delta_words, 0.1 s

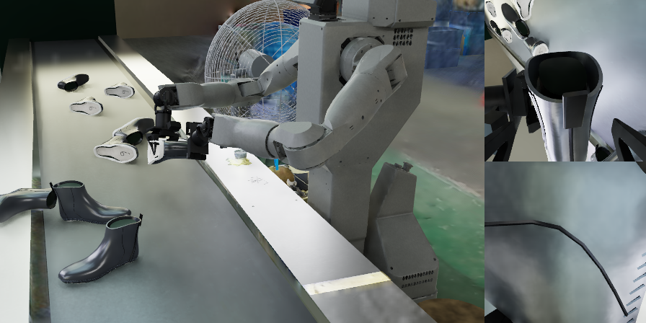R -292 675 1936, 0 88 -47, -83 -27 -50, 58. L -183 617 1851, -45 53 72, 4 82 -57, 83. Camera 854, 0 34 94, 100 0 0

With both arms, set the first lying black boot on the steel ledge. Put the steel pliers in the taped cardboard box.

R right 0 close 40 L left 4 down 6 away 9 tipaway 0 open 1
